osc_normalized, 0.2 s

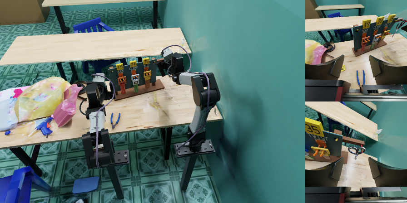R 480 -166 221, 96 16 -22, 23 -92 33, 86. L 320 217 220, 97 -22 -9, -22 -98 0, 87. Camera -539 74 974, 69 -10 -72, -14 -99 0

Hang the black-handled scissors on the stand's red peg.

[-0.109, -0.039, 0.054, 0.172, -0.033, 0.165, -1.00, 0.000, 0.000, 0.000, 0.000, 0.000, 0.000, -1.00]
